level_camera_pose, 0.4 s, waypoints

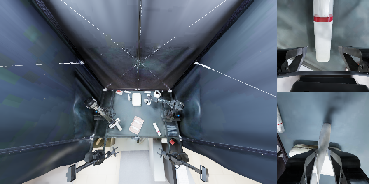R 144 1140 414, -21 96 18, 0 18 -98, 20. L -268 1183 58, 17 97 -19, 75 0 66, 60. Camera 1254, 2 90 44, 100 -2 0
R536785353479596518500518402020 L433796265517597481575500566060

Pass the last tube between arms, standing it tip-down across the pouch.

R536785353479596518500518402061 L433806265517597481575500566061
